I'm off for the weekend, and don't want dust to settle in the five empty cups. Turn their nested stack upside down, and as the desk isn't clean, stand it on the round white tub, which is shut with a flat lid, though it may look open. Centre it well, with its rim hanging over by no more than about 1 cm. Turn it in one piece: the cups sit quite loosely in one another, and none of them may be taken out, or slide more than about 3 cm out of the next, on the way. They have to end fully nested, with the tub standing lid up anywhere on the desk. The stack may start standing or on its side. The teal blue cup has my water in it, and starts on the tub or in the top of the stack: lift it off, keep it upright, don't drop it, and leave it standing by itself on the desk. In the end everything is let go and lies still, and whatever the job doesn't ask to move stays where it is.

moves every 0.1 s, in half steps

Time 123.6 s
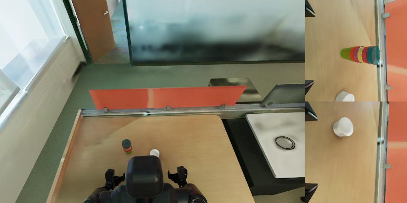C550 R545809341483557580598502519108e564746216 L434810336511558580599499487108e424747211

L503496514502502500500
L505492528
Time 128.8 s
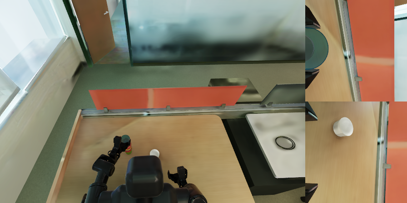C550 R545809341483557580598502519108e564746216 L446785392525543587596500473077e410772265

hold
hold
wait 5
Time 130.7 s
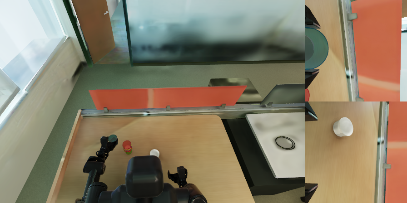C550 R545809341483557580598502519108e564746216 L417796398517541590598500482077e404770263

L484550499498498500490
L480558505
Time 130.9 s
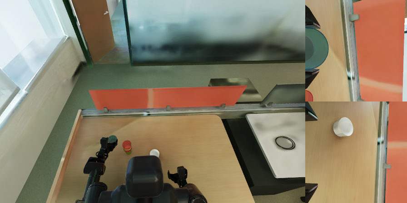C550 R545809341483557580598502519108e564746216 L414802399516541590598500483077e405770263

L474574503498498500490
L484544503
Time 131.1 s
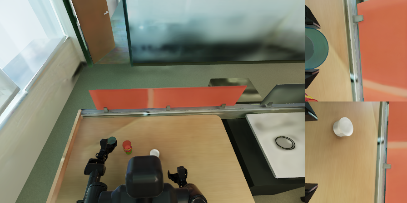C550 R545809341483557580598502519108e564746216 L412808399515542590599500483077e405770264

L486546503498498500490
L480556507
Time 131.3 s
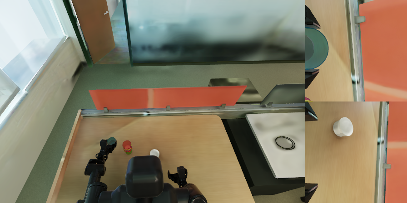C550 R545809341483557580598502519108e564746216 L411810399515541590599500484077e406770265

L476572503498498498490
L480570503
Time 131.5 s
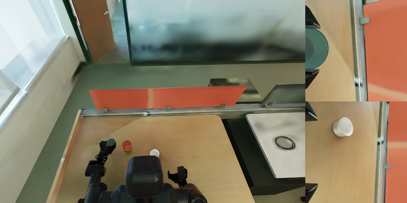C550 R545809341483557580598502519108e564746216 L408818400514541590599500485077e407771266

L488568503
L496558502
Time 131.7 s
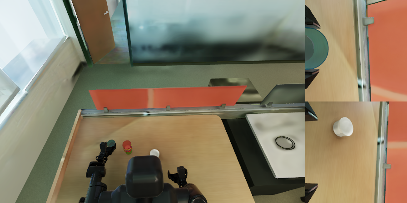C550 R545809341483557580598502519108e564746216 L407826400514542590599499485077e408772269

L500548500
L502532500
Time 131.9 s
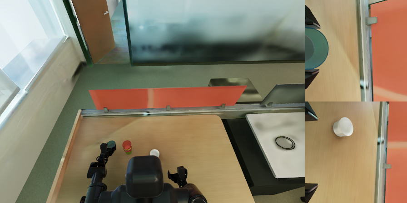C550 R545809341483557580598502519108e564746216 L407830400514542590599499485077e409772271

L502522500
L502508502500500500531
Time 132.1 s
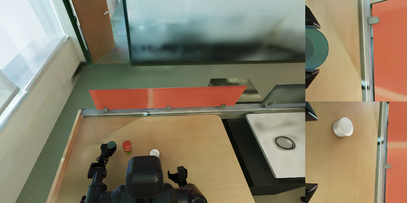C550 R545809341483557580598502519108e564746216 L407832400514542590599499485079e410772272

L500502502500500500531
L500500500500500502524
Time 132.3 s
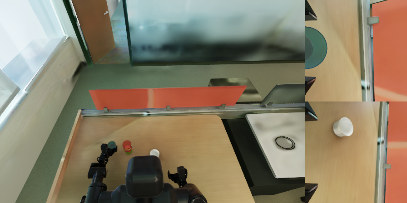C550 R545809341483557580598502519108e564746216 L407832400514542590599499485100e410772272

L500500498500500502507
L501488488
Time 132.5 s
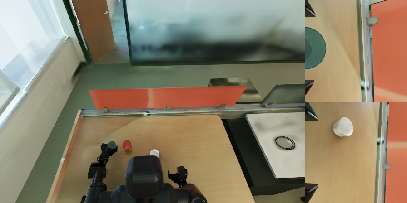C550 R545809341483557580598502519108e564746216 L407831400514541590599500485107e410772271

L499476478
L500448458500502500500e467484439
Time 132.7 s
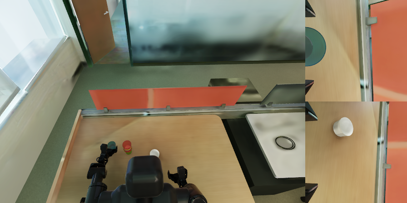C550 R545809341483557580598502519108e564746216 L407827398514541590599499485107e408771267

L505428440502506500500e460476420
L534464446508514500500
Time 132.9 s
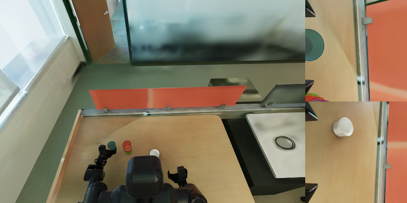C550 R545809341483557580598502519108e564746216 L409820392517539590598499482107e405770260

L556504459512520497500
L568526465510522496500
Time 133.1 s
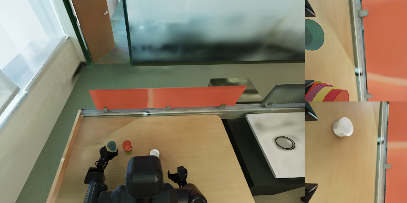C550 R545809341483557580598502519108e564746216 L413820390522535591597499476107e405769258

L567530469508520496500
L567532473510520496500
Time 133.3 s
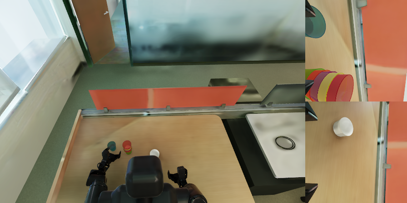C550 R545809341483557580598502519108e564746216 L420822387530531590595499469107e407770257

L561530475510520498500
L539522484504512498500
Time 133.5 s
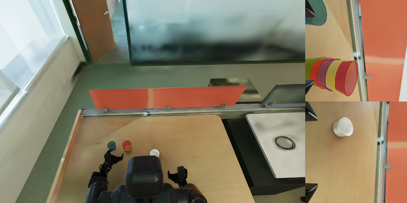C550 R545809341483557580598502519108e564746216 L427825384537527589592499461107e409771258

L531516489504510498500
L533512488506510498500
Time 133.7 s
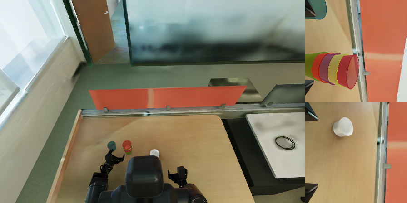C550 R545809341483557580598502519108e564746216 L430826383541525588591499458107e410771259

L531516489504510498500
L526512491504508500500
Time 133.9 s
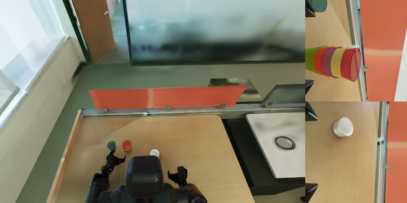C550 R545809341483557580598502519108e564746216 L433827382544523587589499455107e411772260

L520510493504506500500
L518510493
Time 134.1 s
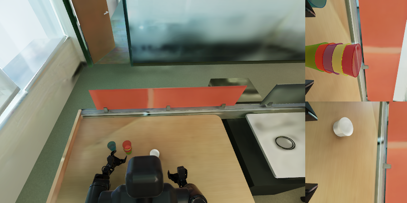C550 R545809341483557580598502519108e564746216 L435828381545522586589500453107e412772260

L516508495500504500500
L514506495502506500500e494498508
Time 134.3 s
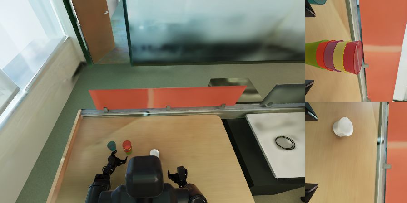C550 R545809341483557580598502519108e564746216 L437828381547521586588499452107e412772261

L514506495
L512508495502504500500
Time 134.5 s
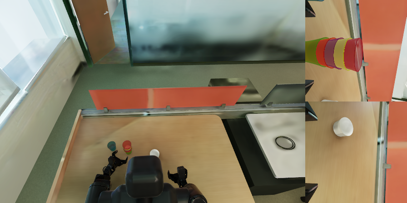C550 R545809341483557580598502519108e564746216 L438829380548521585587500451107e411772262

L510506496
L506506498
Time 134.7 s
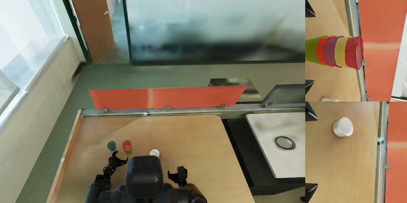C550 R545809341483557580598502519108e564746216 L439829380549520585587500451107e412773262

hold
hold
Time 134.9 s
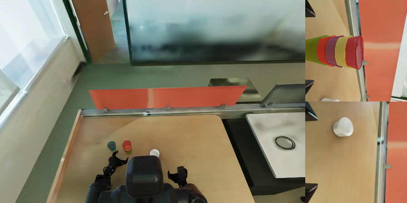C550 R545809341483557580598502519108e564746216 L439829380549520585587500450107e412773262

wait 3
L504502506
L509502514
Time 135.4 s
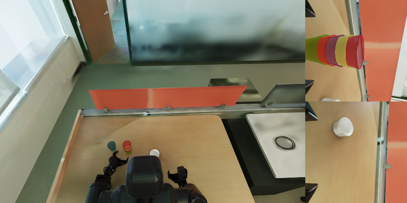C550 R545809341483557580598502519108e564746216 L440830381549520585587500450107e413773263

L517506531500502500500
L526510543
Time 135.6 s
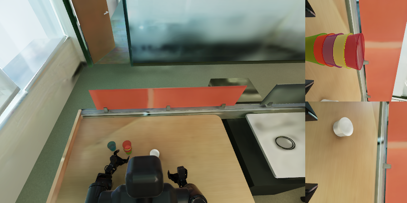C550 R545809341483557580598502519108e564746216 L442831384549520585586500450107e414774266

L526508543
L522506539498500500500e504500542
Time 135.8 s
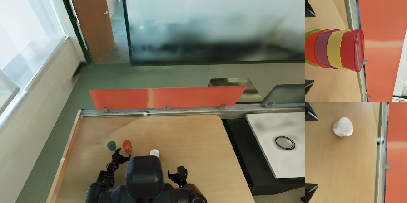C550 R545809341483557580598502519108e564746216 L444831387550520584586500449107e416774270

L515506531e498498536
L515506525
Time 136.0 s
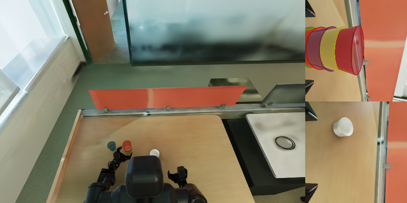C550 R545809341483557580598502519108e564746216 L446832391550521584586499449107e416774274

L507504514500500502460
L502500506500500500460
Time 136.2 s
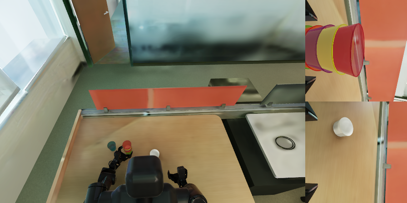C550 R545809341483557580598502519108e564746216 L447832392550521584586500449099e416774276

L498500500500500500465
L498500500500500500484
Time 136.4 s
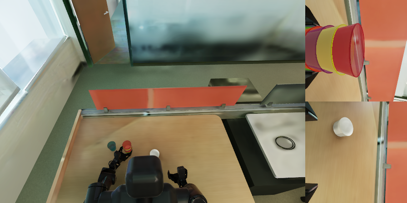C550 R545809341483557580598502519108e564746216 L447832392550521584586500449076e416774276

L498500500500500500487
L498500500500500500487
L498500500500500500487
L498494500
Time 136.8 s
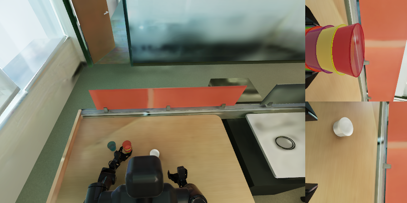C550 R545809341483557580598502519108e564746216 L447832392550521584586500449076e416774275

L498486500
L498464500
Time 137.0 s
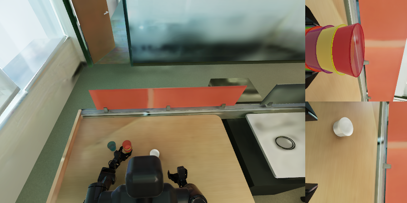C550 R545809341483557580598502519108e564746216 L447830392550521584586499449076e415774274

L498450500
L500464500
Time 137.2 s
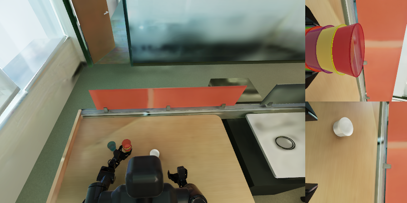C550 R545809341483557580598502519108e564746216 L447826392550521584586500449076e413773271

L500486498e486496495
Le488496501
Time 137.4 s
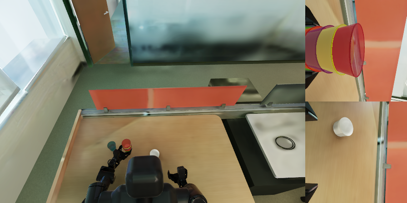C550 R545809341483557580598502519108e564746216 L447825392549521584586499450076e412773271

hold
L502496502
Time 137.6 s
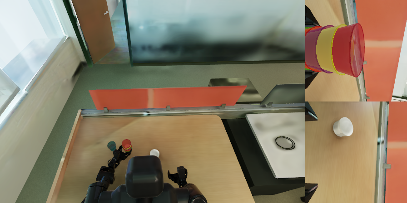C550 R545809341483557580598502519108e564746216 L447825392550521584586499449076e411773271

L500496502
hold
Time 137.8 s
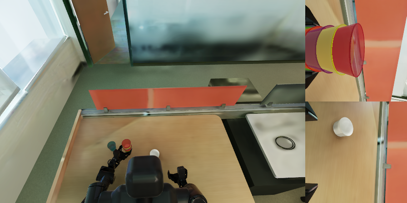C550 R545809341483557580598502519108e564746216 L447825392550521584586500449076e411773271

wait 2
R492500502496498506500 L506496500506506506490
R484498507493496512500 L512492499510514510490
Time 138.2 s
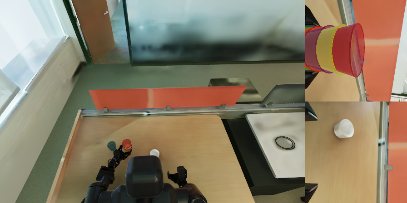C550 R544810341480559578598506520108e565747217 L448824392552519583584503447076e411773272

R481492513491494516500e543514524 L516492497513518511490
R479492515491494518500e556514531 L516492497515518513490
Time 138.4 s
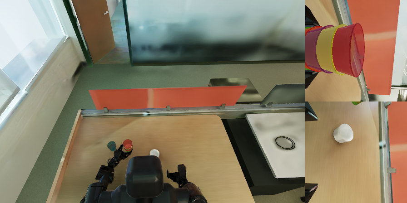C550 R541810342475560576597514521108e568748219 L450823392557517581580510441076e410772274

R477492517489490521500 L520492495517520515490
R473492517485490525500 L522490495519524517490
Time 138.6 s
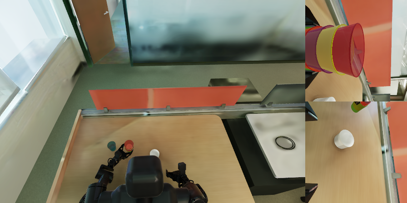C550 R538810342466562571594524524108e571751223 L452821391562515577575519436076e410772277

R473488521485490525500 L524488497521526517490
R471488523487492525500e528532551 L522488499521524517490
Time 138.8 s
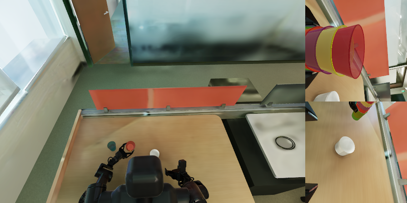C550 R534809344458562566590535525108e573754227 L455820391568513572567529431076e410771281

R471488525487492527500e531530555 L522488499521524517490
R475494519485490525500 L522488497521524519490
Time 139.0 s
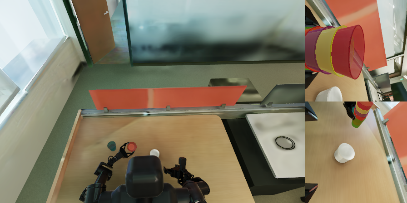C550 R531808345449562560585545526108e575757232 L458818390574512566558539428076e410770286

R475492523485490525500 L522488499521524519490
R473490523485492527500 L522486499521524517490
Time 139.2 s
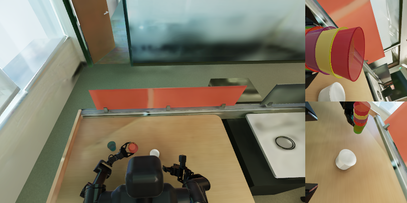C550 R528807346441560554580555526108e575761238 L460817389579512560548548427076e409769290

R473490523485492527500 L522486499519524517490
R471492521485492527500e517522559 L522486499521524517490
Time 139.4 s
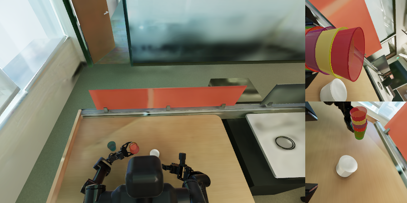C550 R524806348433556549573564525108e575764244 L463815389583513554538556427076e410767295

R471490523485492527500e521518561 L522486499521524517490
R473496519485490525500 L522486501521524517490
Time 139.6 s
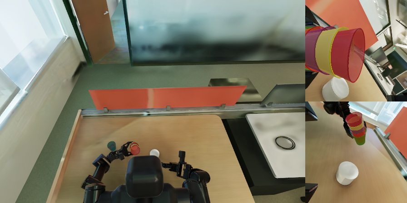C550 R522806349428553545567571523108e577766248 L464815388586515549530562428076e410766299

R469494519485490527500 L526484501521526517490
R469492519483490527500 L524484503521524517490
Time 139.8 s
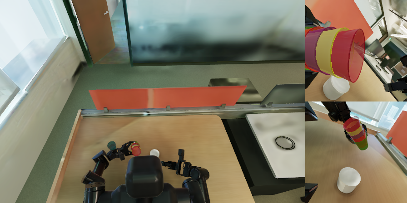C550 R519805351422548539559578521108e577768254 L467813388590517541519570431076e410763306

R467492520483492527500e517508561 L524482503521524517490
R467492522485492527500e523502559 L524482499521524517490
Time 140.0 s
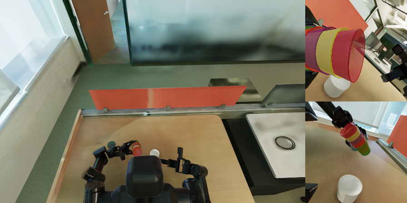C550 R514804353414540532547586517108e578769261 L470811387592521533505577436076e411759312

R471500515483490525500 L524482499523524517490
R467494518483490527500 L524482499523526517490
